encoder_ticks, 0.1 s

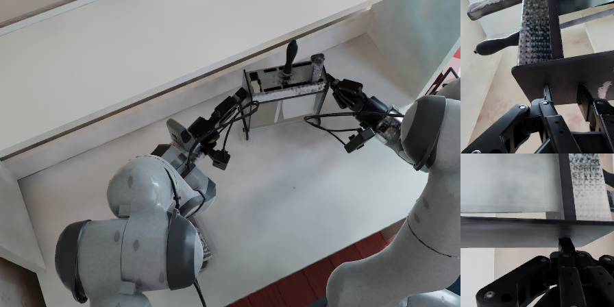R joints -43 31 -4 -134 110 84 -78, 541 -461 188, 90 42 15, -16 -1 99, 0. L joints -25 43 -2 -109 -135 104 84, 598 -236 185, 34 -93 13, 24 -5 -97, 31. Camera 53 59 1256, 35 -17 -92, -44 -90 0
1557,2402,1997,526,3298,3009,1166,0,1760,2536,2026,813,512,3230,3006,31

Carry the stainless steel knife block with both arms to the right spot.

1568,2412,2008,528,3287,2999,1157,0,1749,2551,2017,825,509,3221,3012,32
